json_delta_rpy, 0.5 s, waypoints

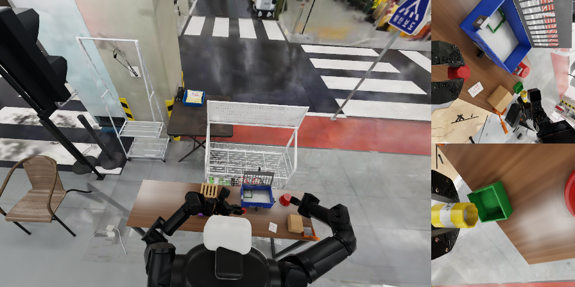R 408 -663 69, 23 -57 -79, 77 -39 50, 36. L 349 -130 192, 18 -81 -56, -78 -46 43, 17. Camera -51 58 1303, 64 0 -77, 4 -100 3

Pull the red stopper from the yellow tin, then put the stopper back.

{"right": {"position": {"x": 4.6, "y": 4.8, "z": 3.3}, "rotation": {"roll": -13.0, "pitch": 8.1, "yaw": 3.1}, "grip": 0.00}, "left": {"position": {"x": -0.2, "y": -0.2, "z": 0.1}, "rotation": {"roll": 0.0, "pitch": 0.0, "yaw": -0.1}, "grip": 0.00}}
